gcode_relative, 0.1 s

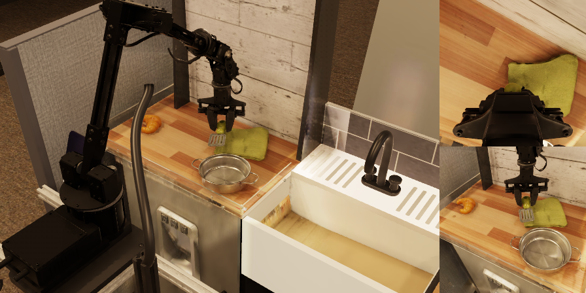R 354 12 44, 1 -1 -100, 46 -89 1, 21. Camera -404 -591 673, 64 51 -58, 62 -78 -1

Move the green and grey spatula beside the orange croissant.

G91 G1 X-8.5 Y10.7 Z-0.6 A0.0 B0.0 C0.0 S0.0
